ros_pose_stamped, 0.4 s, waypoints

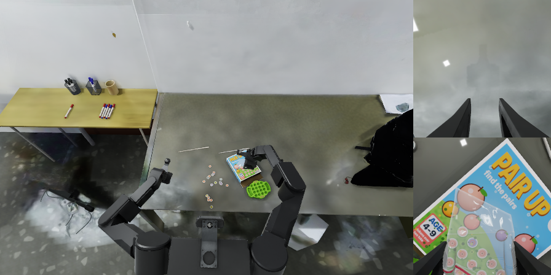R 567 -209 86, 8 34 -94, 98 -22 0, 63. L 454 279 81, 27 -7 -96, -26 -97 0, 28. Camera -82 -12 1330, 56 4 -83, 4 -100 -2
right_pose: {position: {x: 0.5665, y: -0.2085, z: 0.0855}, orientation: {x: -0.768, y: -0.615, z: -0.141, w: 0.110}}
right_gripper: {position: 0.0631}
left_pose: {position: {x: 0.4536, y: 0.2787, z: 0.0805}, orientation: {x: 0.981, y: -0.131, z: 0.140, w: 0.019}}
left_gripper: {position: 0.0278}

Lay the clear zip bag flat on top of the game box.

right_pose: {position: {x: 0.5741, y: -0.2044, z: 0.0613}, orientation: {x: -0.774, y: -0.607, z: -0.140, w: 0.111}}
right_gripper: {position: 0.0552}
left_pose: {position: {x: 0.4536, y: 0.2785, z: 0.0803}, orientation: {x: 0.981, y: -0.131, z: 0.140, w: 0.019}}
left_gripper: {position: 0.0285}
